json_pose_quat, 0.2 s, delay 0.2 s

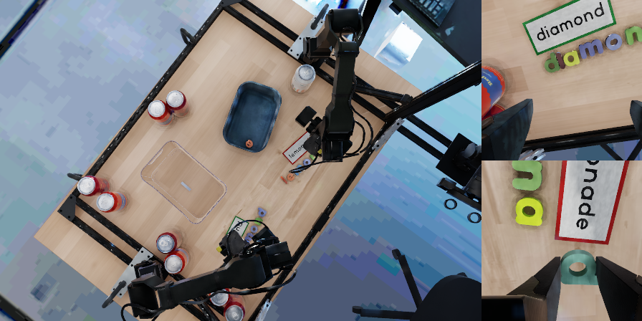R -182 -230 65, 0 -5 -100, 100 -9 1, 22. L -204 214 173, 0 1 -100, -22 -98 -1, 65. Camera -89 99 1218, 6 -9 -99, -81 -59 1
{"right": {"position": [-0.182, -0.230, 0.065], "rotation": [0.020, 0.737, 0.675, -0.017], "gripper": 0.022}, "left": {"position": [-0.204, 0.214, 0.173], "rotation": [0.007, -0.994, 0.109, 0.000], "gripper": 0.065}}

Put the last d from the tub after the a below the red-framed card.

{"right": {"position": [-0.227, -0.230, 0.018], "rotation": [0.017, 0.756, 0.654, -0.019], "gripper": 0.018}, "left": {"gripper": 0.066}}
